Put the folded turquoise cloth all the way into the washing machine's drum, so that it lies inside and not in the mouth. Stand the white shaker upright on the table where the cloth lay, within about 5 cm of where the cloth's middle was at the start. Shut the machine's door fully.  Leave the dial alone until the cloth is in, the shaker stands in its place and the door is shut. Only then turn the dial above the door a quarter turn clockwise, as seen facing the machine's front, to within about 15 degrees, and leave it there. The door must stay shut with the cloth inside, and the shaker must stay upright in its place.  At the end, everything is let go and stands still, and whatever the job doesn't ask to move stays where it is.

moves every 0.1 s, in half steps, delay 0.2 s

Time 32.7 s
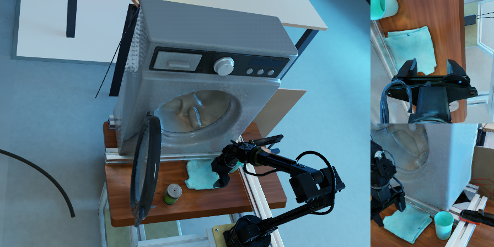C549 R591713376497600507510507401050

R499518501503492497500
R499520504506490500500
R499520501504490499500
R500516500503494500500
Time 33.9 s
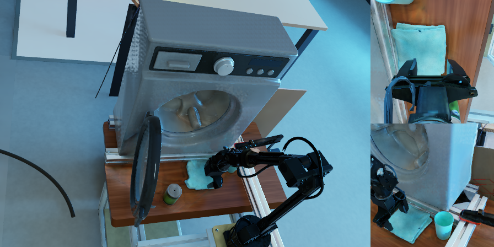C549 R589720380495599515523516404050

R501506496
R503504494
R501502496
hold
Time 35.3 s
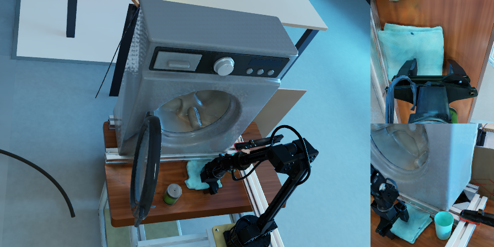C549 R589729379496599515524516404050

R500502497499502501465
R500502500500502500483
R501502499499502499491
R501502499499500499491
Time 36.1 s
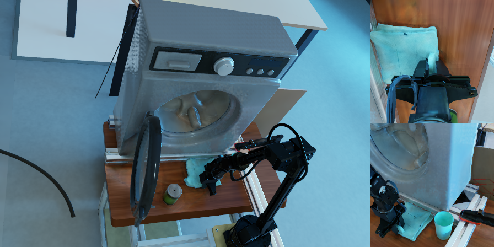C549 R589729378497599513524514404009

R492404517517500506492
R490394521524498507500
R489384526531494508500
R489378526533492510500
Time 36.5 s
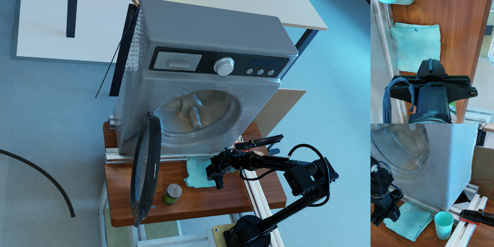C549 R589712379495598521524521405000

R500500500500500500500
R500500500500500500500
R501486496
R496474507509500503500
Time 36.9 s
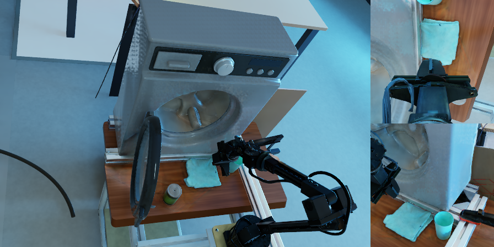C549 R588704380493596526526527407000

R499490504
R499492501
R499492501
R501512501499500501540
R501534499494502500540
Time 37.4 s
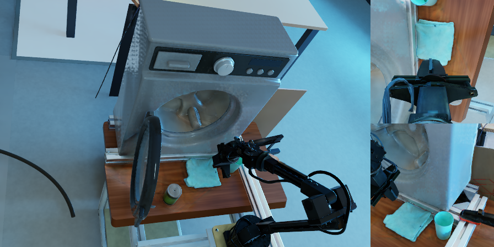C549 R588701381492595529526530408006

R503546497490502499539
R504554493486504497519
R503534494490504499506
R503528494492504500500
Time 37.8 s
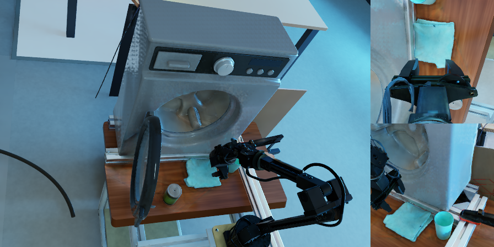C549 R587708382493597525527526407049

R503532497492504500500
R504534496490504499500
R504520496494504500500
R503516497
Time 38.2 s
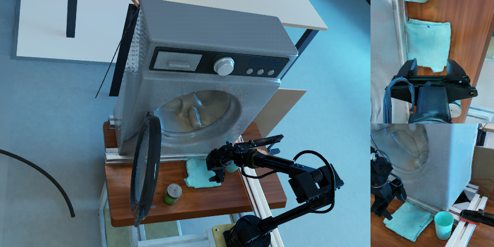C549 R587713381494598520527521406049

R503518497496504501500
R504520496494504500500
R504516499496504499500
R504516499
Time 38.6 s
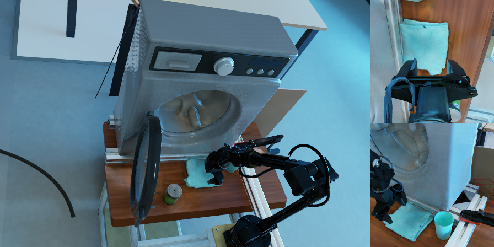C549 R587716381495598519526520406049

R504516499496504501500
R504514499
R504510499
R501506499
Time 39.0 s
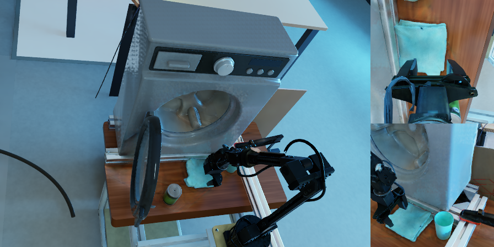C549 R588718381495598517526518405049

R501504499
R501504499
R501504499
hold
hold
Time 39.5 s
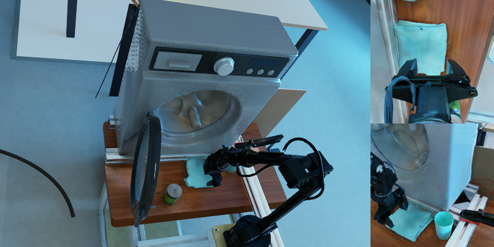C549 R588719381495598517525518405049

hold
hold
hold
R504518496497500497500
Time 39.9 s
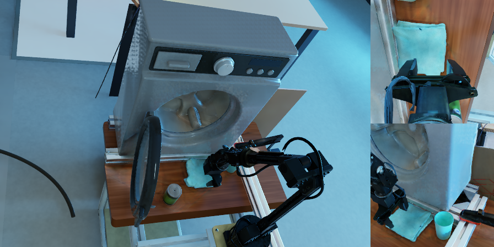C549 R588719381495598517524517405049

R507532490
R507534487494500497500
R503526491
R501522496
R501520496
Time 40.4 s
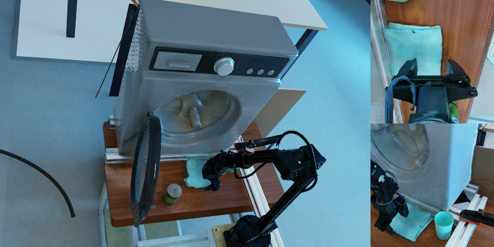C549 R589725379496599515524515404049

R501516496
R501510499
R500510500
R501512499
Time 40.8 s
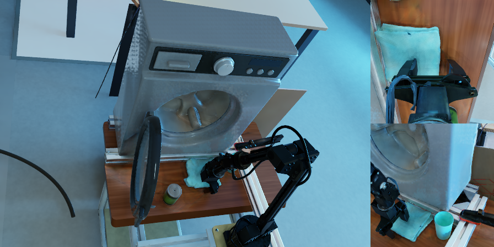C549 R589728379496599514525515404049

R501512499
R500510500
R500506500499502499460
R500506500499502499460
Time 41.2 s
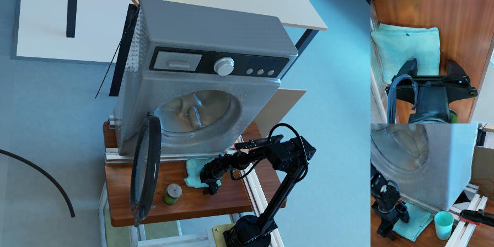C549 R589730379496599514524515404042

R499506499499498499465
R499504499499498499481
R501504499499498499484
R500504497499498499484
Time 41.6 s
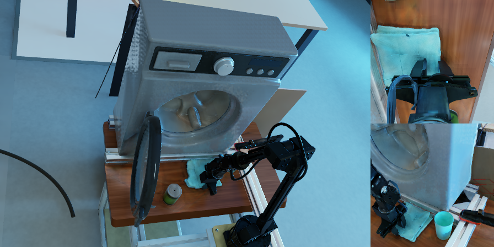C549 R589730379496599514523515404017

R500504497499498499484
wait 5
R499504499
R499504499
R500504497
hold
R500504497
hold
R500504500
R500504500
R500504497
R501500496
R500496497
R500492500
R499488501500498500488
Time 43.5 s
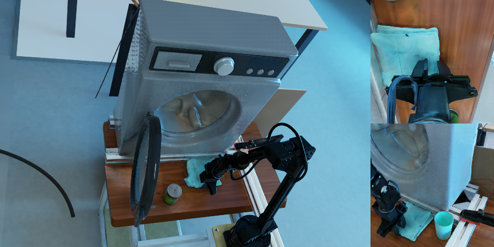C549 R589730379496599515523515404012

R499482501500498500490
R499478501499498499490
R499474504501498499490
R499472507
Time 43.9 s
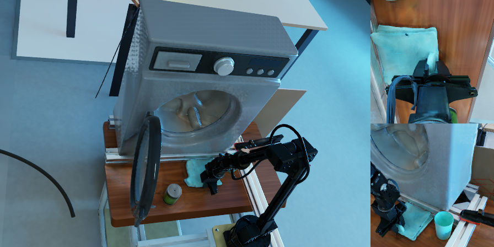C549 R589728378497599512524512404010

R499480507
R499490507
R499494507
R499494504
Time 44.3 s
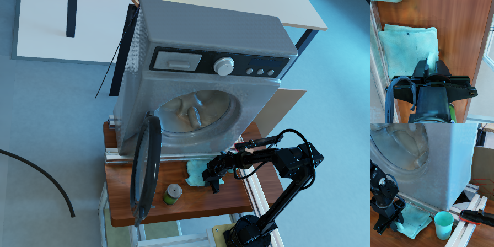C549 R589725378497599512524512404010

R499494504
R499494504
R499496504
R500496503
hold
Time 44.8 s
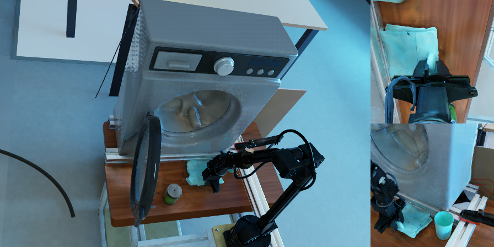C549 R589725379497599513524513404010

hold
hold
hold
R499480501503500500490
R499460504507500501490
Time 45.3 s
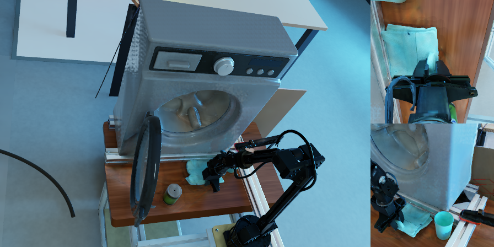C549 R589724379497599513525513404010

R494448509513498504490
R494446509513500504490
R493438510514498506490
R493430513517496506490
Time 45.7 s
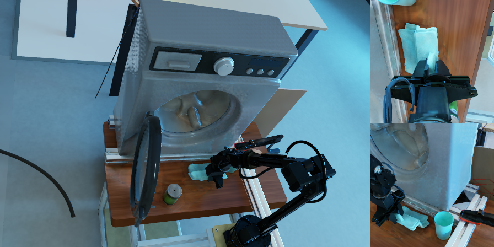C549 R589715380496598518523519405010

R492424514520494506490
R492422514521494507490
R492422514521494507490
R492422511521492504490
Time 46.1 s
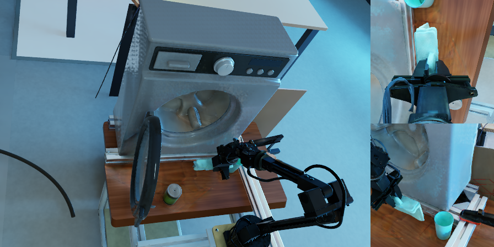C549 R588698382491594531524533409010

R493452507514494503490
R494484503
hold
hold
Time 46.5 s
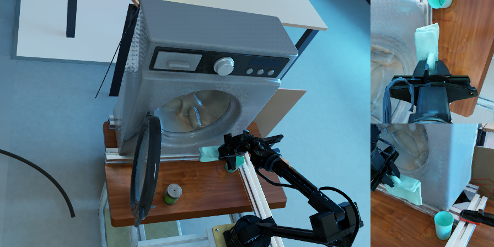C549 R588690384489592539524540412010

hold
hold
R472476500514496506490
R446450503527494513490
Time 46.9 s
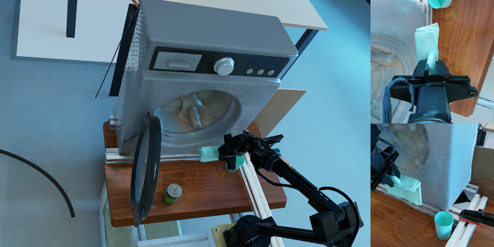C549 R587690384489591540525541412010

R432436506534490517490
R431436510535490518491
R435448520531492517491
R441458532527494515491
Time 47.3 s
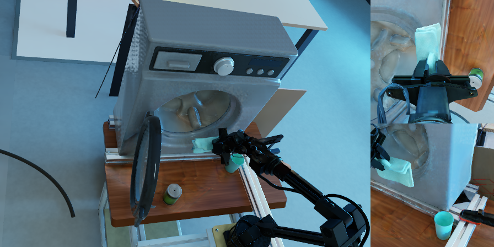C549 R576680385479580556525560424010

R451468533521496510491
R461488546514496506491
R464498560510498507491
R469502565510500504491
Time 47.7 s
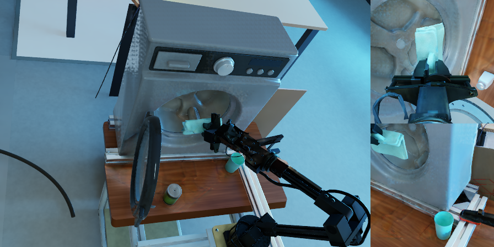C549 R564671393469566569522575438010

R476504569509502503491
R478508571507502504491
R479510572507502504491
R485532561
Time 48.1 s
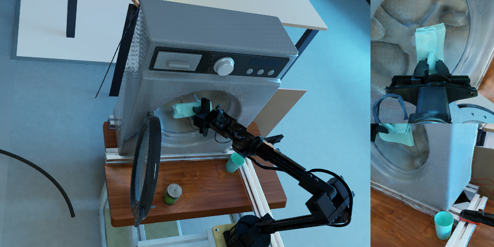C549 R559670405467560573520580443010

R488554552497502500491
R493542530494502497491
R499542518493502499491
R499548516493502499491
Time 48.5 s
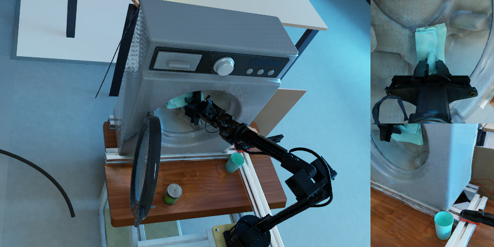C549 R556678415467560573520580443010

R502544513491504497491
R502538513491502497491
R502536516493502499491
R502534516492504500491
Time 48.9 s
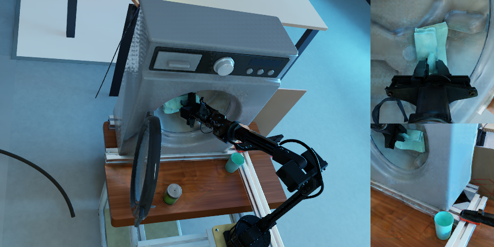C549 R555683416468563571522578441010

R500526514494502500491
R500520511
R501518510
R501516510
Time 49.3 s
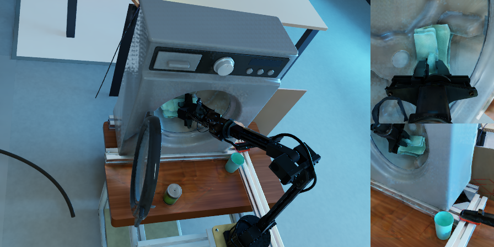C549 R555688419469566569523575438010

R503516511496502501491
R504516510
R503516511
R503514511
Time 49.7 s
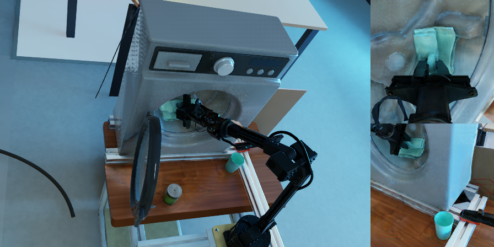C549 R554690419469567567523574437010

R504510510499504501518
R504506510500502500518
R504504510500502500513
R506504506
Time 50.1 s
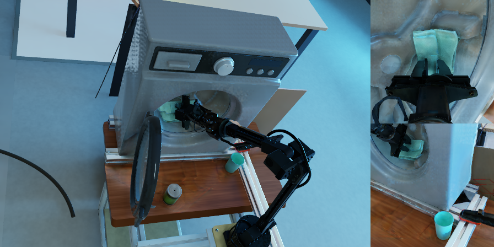C549 R554691420470567567523574436026

R504506504
R503504503
R503502503
hold
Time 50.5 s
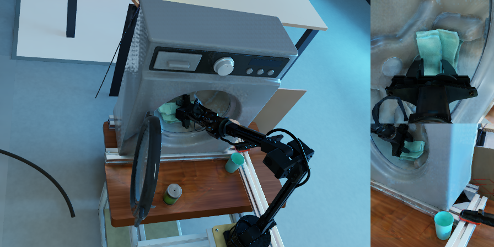C549 R555692421470568567523574436027

hold
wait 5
R508484483
R513466467
R518452442492498503500
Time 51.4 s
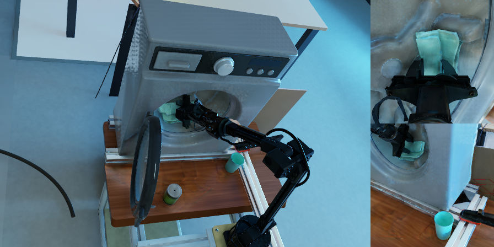C549 R555692420470568567522574436027

R519446424486496503500
R507472419482498504512
R494500421476496504512
R488512429476492502506
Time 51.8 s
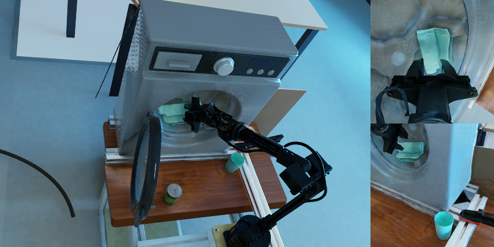C549 R559684407470574560520567428035

R488514432475492503508
R484518425472492503508
R485514441479492502500
R484516448475492503500
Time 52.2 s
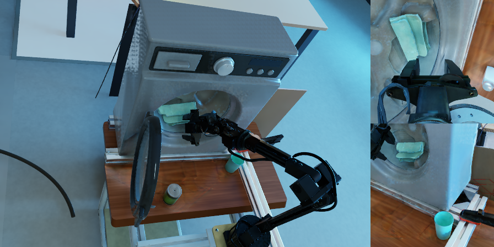C549 R557688394467583545522553418045

R483526441466492503500
R480532438463492503500
R478534442463490503505
R480536446462490502505
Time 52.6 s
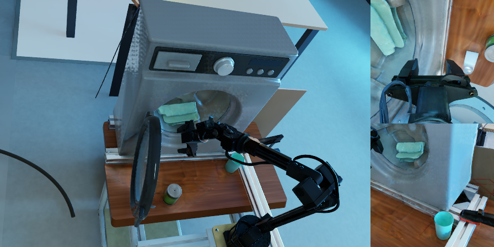C549 R555691386463588528523538411046

R478536448460492500500
R477536452462492502500
R478534456466490503500
R481522468477492503500
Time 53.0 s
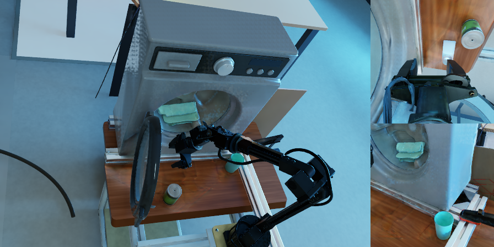C549 R552699376462592502527513405049

R484520476487496502500
R484522482493496501500
R486522483494496500500
R487516487
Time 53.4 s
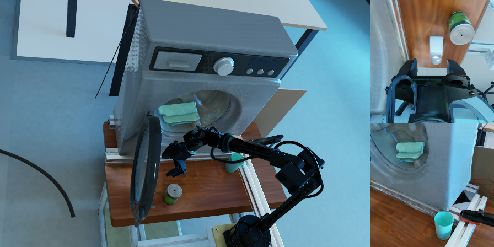C549 R549704373461592491529503404049

R489512489
R490512487497496503500
R491512486494496503500
R491512486496496501500
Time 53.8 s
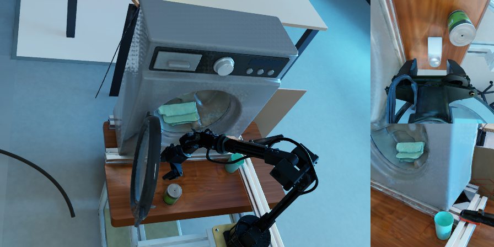C549 R548707372461592490529502404049

R490512487
R491506489
R493504490
R494500492
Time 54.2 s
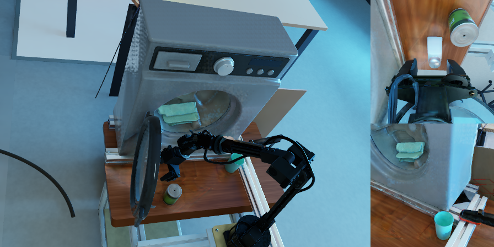C549 R547709372461592489530501405049

R494500492
R496500490
R496500490
R496500493
R499500496
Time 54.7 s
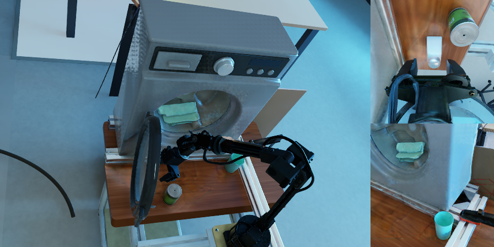C549 R546709371461591489531501405049

hold
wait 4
R490518496
R480536494
R480546492
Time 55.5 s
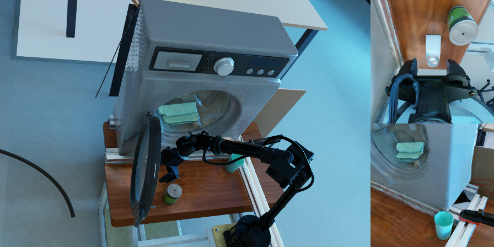C549 R545710371460591489531502405049

R483542494
R487534496
R489530497
R493516499500500500460
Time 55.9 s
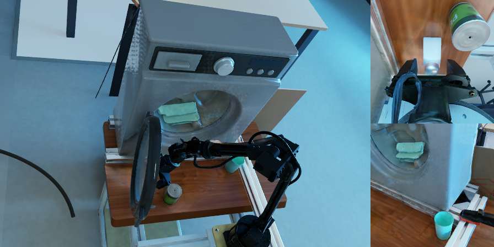C549 R542719368461591488531500405049

R496504501500500500460
R497498503500502500465
R499498504500500500472
R497498503501500501473
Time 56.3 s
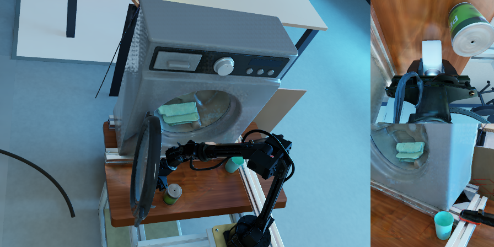C549 R541721368461591487531500405028

R496498504501500501473
R501480504
R504458504
R511436506
R510418510
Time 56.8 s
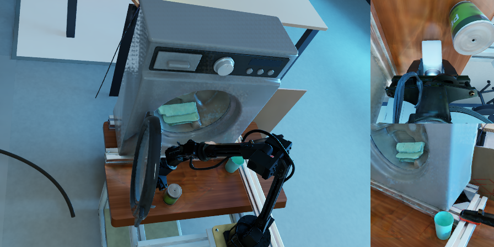C549 R542719367462591486531498405028

R511410514
R514410514
R509444511
R504478510
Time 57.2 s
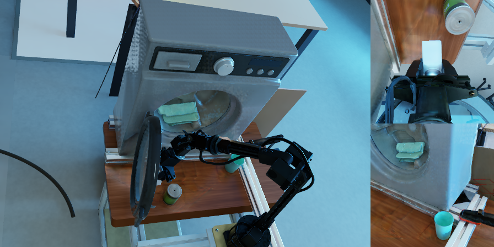C549 R543701368461591486532499405028

R506496506
R507496504
R507496504
R506496506
R503496503
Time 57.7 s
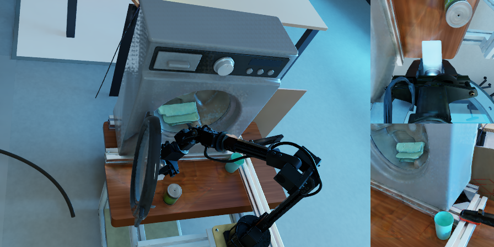C549 R543700369461591486532499405028

hold
hold
hold
hold
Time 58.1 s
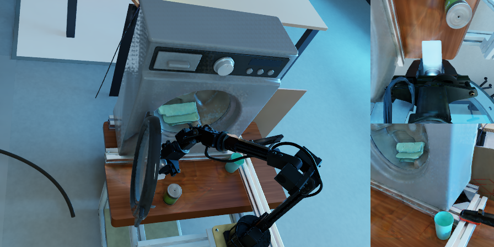C549 R544699369461591487532500405028

R528500511500506500490
R555500524500510500490
R565502525500512500490
R564504524497510500490
R565502522497510500490
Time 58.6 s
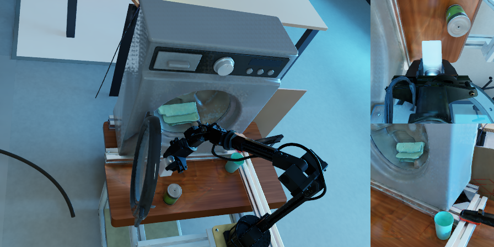C549 R552699374461591490526501403028

R564502524499512501490
R562502522500512503490
R564502524499512501490
R560500522499512501490
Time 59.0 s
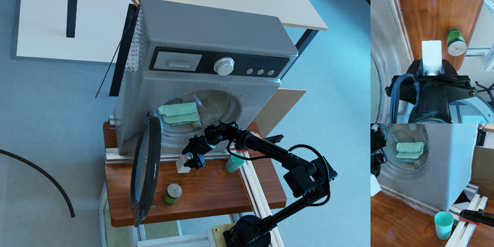C549 R568699380461592493518500402028

R561506524500512503490
R564512524500510503490
R558514521499510501490
R537538514497508500490
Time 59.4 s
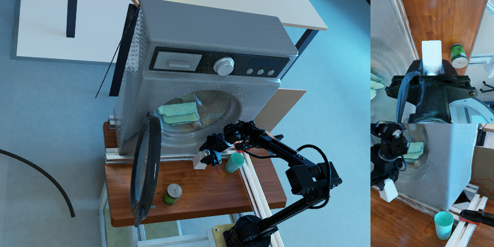C549 R579699385460592497512502401028

R523560506496506501490
R511554500496504501490
R504546499
R499546499
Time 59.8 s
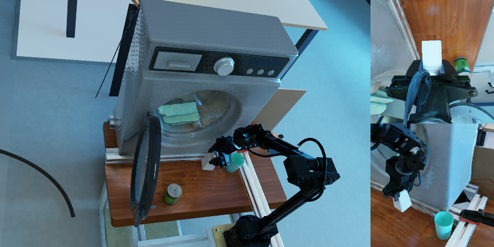C549 R586708387460592498508502400028

R499544496
R499536496
R499526496
R499524496
